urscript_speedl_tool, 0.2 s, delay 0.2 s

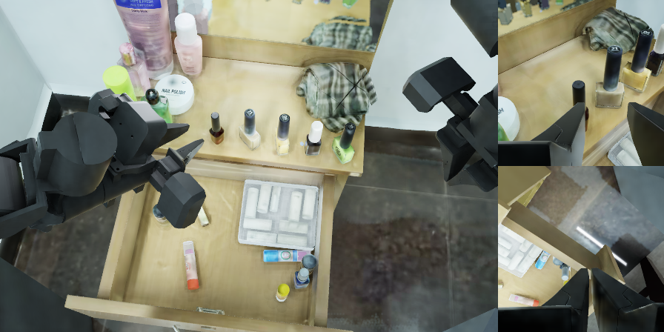R 219 515 234, -11 99 -5, 53 1 -85, 2. L -76 587 319, 67 43 61, 67 1 -74, 25. Camera 684, 0 90 43, 100 0 0

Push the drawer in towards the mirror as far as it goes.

speedl(in_tool([0.000, 0.000, 0.000, 0.00, 0.00, 0.00]), a=5) # right
rq_move(246) # right
speedl(in_tool([-0.002, 0.024, -0.055, -0.06, -0.19, 0.05]), a=5) # left
rq_move(181) # left
